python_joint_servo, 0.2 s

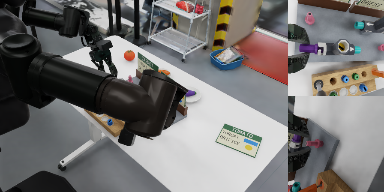R joints 84 -109 -45 -126 89 -6 33, 414 -215 82, 59 24 -77, -38 93 0, 31. L joints -60 46 -76 -106 8 42 -52, 460 89 78, 10 -39 -91, -98 10 -15, 21. Camera -183 -805 890, 53 56 -64, 73 -69 1
right.servo_j([1.466, -1.906, -0.786, -2.199, 1.555, -0.099, 0.584])
right.gripper.move(0.031)
left.servo_j([-1.043, 0.794, -1.320, -1.846, 0.148, 0.730, -0.906])
left.gripper.move(0.021)

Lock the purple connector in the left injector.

right.gripper.move(0.032)
left.servo_j([-1.030, 0.809, -1.321, -1.878, 0.135, 0.737, -0.872])
left.gripper.move(0.000)
